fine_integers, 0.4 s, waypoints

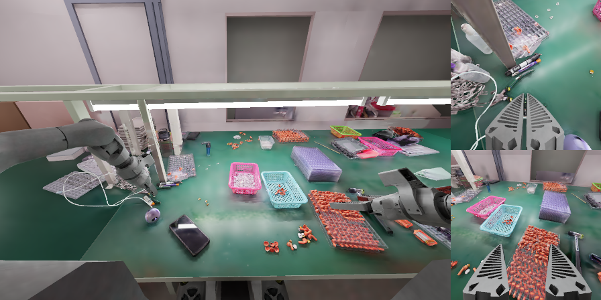R 166 -420 131, 71 18 -68, 25 -97 0, 118. L 329 381 28, 30 -14 -94, -42 -91 0, 5. Base. Camera -242 24 570, 88 0 -47, 0 -100 -1
16597,-42045,13138,-27685,-3587,-12056,11848,32869,38120,2836,29543,-6563,5047,477,0,0,0

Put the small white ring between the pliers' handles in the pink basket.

16598,-42043,13134,-27688,-3585,-12026,11848,34211,30838,8833,28976,-7137,5829,0,-5,16,2
